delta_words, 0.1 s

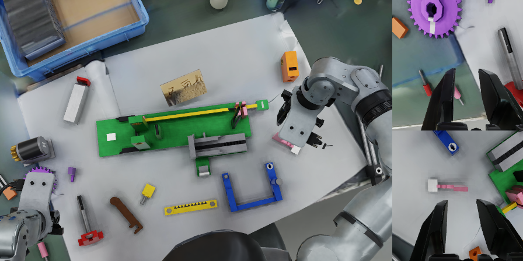R 192 738 142, -15 94 -30, -88 1 47, 32. L -303 759 -43, -12 99 8, 99 12 -7, 25. Camera 824, 0 98 18, 100 0 0

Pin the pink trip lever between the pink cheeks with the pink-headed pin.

R right 0 open 1 L left 10 up 5 near 9 tipnear 1 ccw 4 open 1
